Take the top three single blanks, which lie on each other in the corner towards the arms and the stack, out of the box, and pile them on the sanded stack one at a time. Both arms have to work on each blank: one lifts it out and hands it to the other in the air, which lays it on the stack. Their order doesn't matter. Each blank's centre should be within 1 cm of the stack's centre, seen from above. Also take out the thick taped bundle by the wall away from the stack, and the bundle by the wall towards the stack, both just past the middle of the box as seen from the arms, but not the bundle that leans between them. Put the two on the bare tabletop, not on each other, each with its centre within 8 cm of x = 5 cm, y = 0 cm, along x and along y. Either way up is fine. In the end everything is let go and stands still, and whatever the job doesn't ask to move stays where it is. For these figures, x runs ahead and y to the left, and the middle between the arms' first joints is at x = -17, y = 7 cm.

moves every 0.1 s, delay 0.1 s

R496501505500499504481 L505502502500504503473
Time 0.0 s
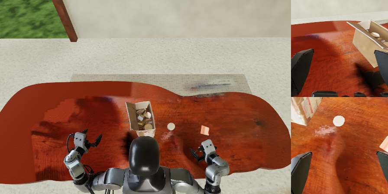C556 R562731325468557576594505535082e565727263 L428710335536527589593494464082e421729278

R492502509500498508481 L510503503500507506473
R489503512500496510490 L514504504500510508486
R490503510500496509500 L512504504500508508500
R490503510500496509500e503498503 L513504504500509508500
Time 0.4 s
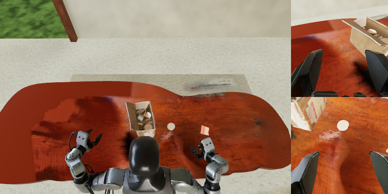C556 R559731329461553576592514537064e565728265 L432711337543529585589500455056e420728278

R489504511500497510500e504497502 L514505504500510509500
R486503512500495512500 L514505505500510510500e496492495
R488502510500496510500 L511505504500508508500e496493495
R490501509500496509500 L513504504501509506500
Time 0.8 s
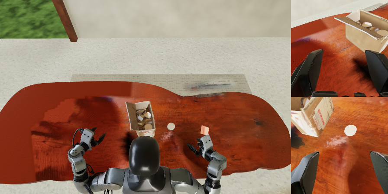C556 R555733333453548574588526540064e566729267 L436713338549535580583508445056e419727278

R490502510500496509500 L514503505501510506500
R489502511500496511500 L514504506500510508500
R490502509500497509500 L511503505500508507500
R490502508499497509500e501500505 L511504505500508507500
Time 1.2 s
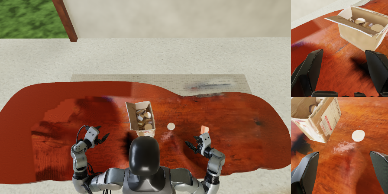C556 R553733336446543573584534542064e565730271 L440715340555538574576513437056e418725278

R490502508499497510500e501500505 L512504506501509507500
R488500510500496511500 L513504507501510508500
R490499509501497510500 L511504506500509507500
R491500508500497510500 L511504506500509506500
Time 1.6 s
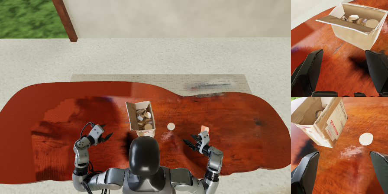C556 R549734339439536570578546544064e565731274 L445717342561544566565519427056e417722281

R491500508500497510500 L512504506500509506500
R490499509500497510500 L513504507500510506500
R490499507501497510500 L512504506500509506500
R491499507500498510500 L512504506500509506500
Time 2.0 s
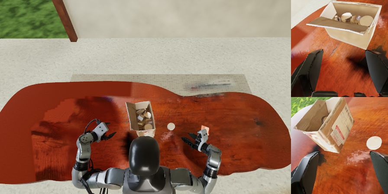C556 R547734342434530569571555544064e564732277 L450718344566549558554523419056e416719284

R491499507500498510500 L512505507500510506500
R491498507500498510500 L513505507500510506500
R492499506500498510500 L512505507500509505500
R492498506500498510500 L512505507500510506500
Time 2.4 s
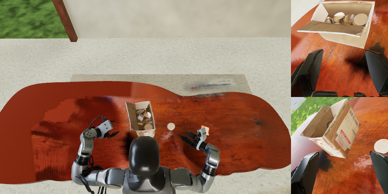C556 R545735345431523569564563543064e562734279 L454720346569554549542525413056e416716289

R491498506500497511500 L512504507501510506500
R491497506501497511500e499501504 L512505507501510506500
R491497506501497510500e499501503 L511506506500510505500
R492496506501498510500 L511506507500510506500
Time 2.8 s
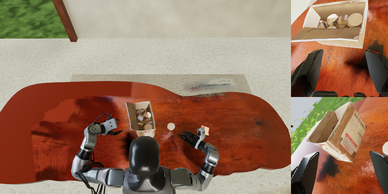C556 R543735347428515567555572543064e561735281 L459721348571558540529528408056e416713294

R492496506501498511500 L511506507500510506500
R492496506501498511500 L512506507500510507500
R492496505501498510500 L511506506500509506500
R492495505501498510500 L511507506501509506500
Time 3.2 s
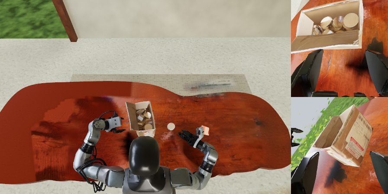C556 R541735349426508567546578542064e560736283 L463723351572563530514529405056e418711300

R492495506501497511500 L511506506501510506500
R492495506501497512500 L512504507502511507500
R492495505501497510500 L510504507502509506500
R492495505501497510500 L510505507502509507500
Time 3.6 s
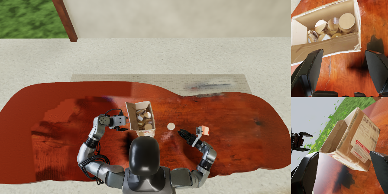C556 R540736350426500567537584540064e558737285 L467725353571567522502529404056e421711306

R492494505501497511500 L511504507502509507500e509492515
R491494505501497512500 L512502507503510508500e510490516
R492494504501497510500 L509503505502508506500
R492494505501497510500 L511503505502509506500
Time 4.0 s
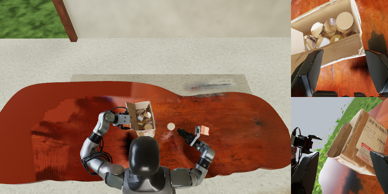C556 R538735352425492566525589539064e556738287 L471728355566574513487529405056e424710312

R492494506501497512500 L512502506503510507500
R491494506501497513500 L513501507504511509500
R492494504501497509500 L508500506503508507500e508488510
R492493504501496510500 L509500506503508507500e509486510
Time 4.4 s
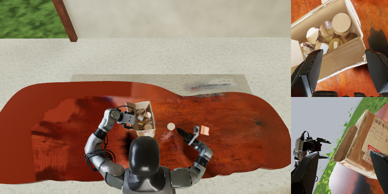C556 R536736354426484566513592537064e555739290 L475729357560580507472529408056e429709317

R491493506501496511500 L512501505503509507500
R490494507501496514500 L516503504503511508500
R490494507501496514500e500498508 L514502506504512510500
R491493507501495514500e500497509 L514500507504512510500
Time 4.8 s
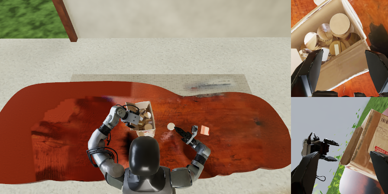C556 R534735356427475564498594535064e553739292 L479732358552585500458526413056e434705322

R491492507501495513500 L513500507504511510500e519484512
R491493507500496513500 L511500506504510510500e517483510
R491494506500496512500 L511500504503509508500
R492493506501496511500 L512501503503509507500
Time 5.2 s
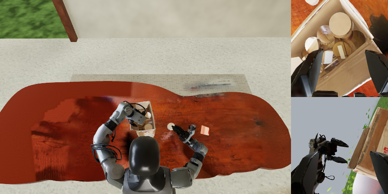C556 R532735358429467562484594531064e553738295 L483734360540591496444522420056e440702326

R492493506501496510500 L510498505504507507500
R493494505501496509500 L509496505504507507500
R493494505501497508500 L509496505503506506500e515485504
R494495505501497507500 L508495505503506505500e514483503
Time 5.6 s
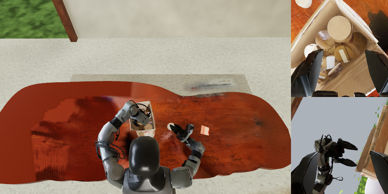C556 R531735360432460561472592529064e551737298 L486735361531595495435517426056e446700328

R494494504501497506500 L508497503502505504500
R494495504501497505500 L509498502502505503500
R495494504501497505500 L509495503503505503500
R495494504501497504500e504495505 L507493504503504502500
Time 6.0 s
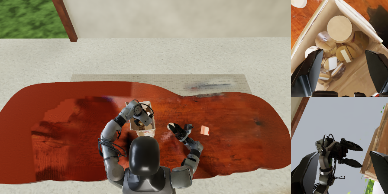C556 R530735361433457561466590527064e551737300 L488736361526596493431514429056e449698329

R495494503502498503500e504496504 L506493504503503502500
R496492503503498504500 L506493504503503502500e510487500
R495493503502498505500 L507493504503504503500e511486500
R496493503502498505500 L507495502502504502500
